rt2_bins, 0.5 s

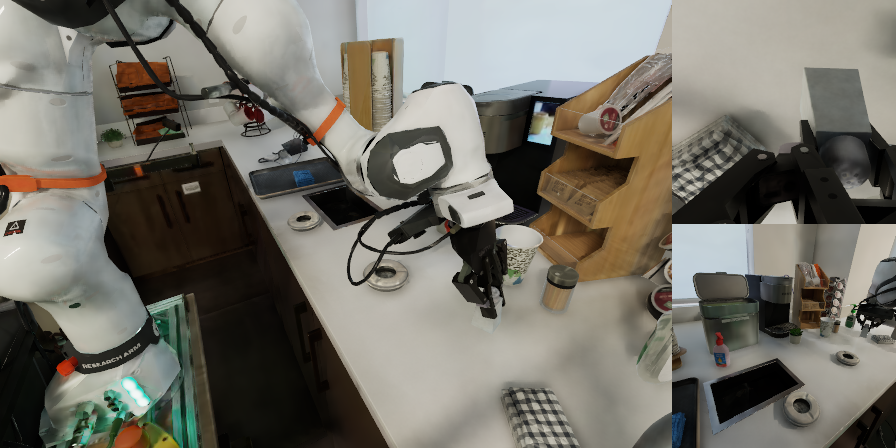R 567 -287 92, 13 -32 -94, 94 34 1, 30. Camera 202 -547 484, 34 80 -49, 90 -43 -9

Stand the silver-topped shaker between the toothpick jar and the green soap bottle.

0 182 106 128 129 128 124 254
